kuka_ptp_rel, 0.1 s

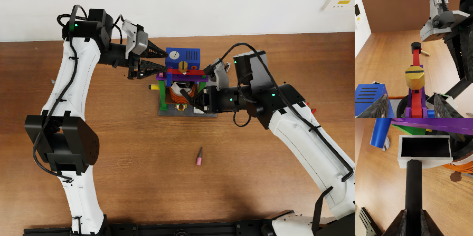R joints 17 88 72 -36 -39 20, 343 -30 225, 26 73 -63, 30 -68 -67, 14. L joints -5 131 128 -79 76 84, 440 53 274, -4 -97 -22, -100 5 -3, 45. Camera 70 30 787, 37 -2 -93, -3 -100 1

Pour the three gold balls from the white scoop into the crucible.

R: PTP_REL {A1 -0.39, A2 -0.13, A3 -0.39, A4 0.84, A5 -0.86, A6 0.56}
R: GRIP(0.0)
L: GRIP(45.5)
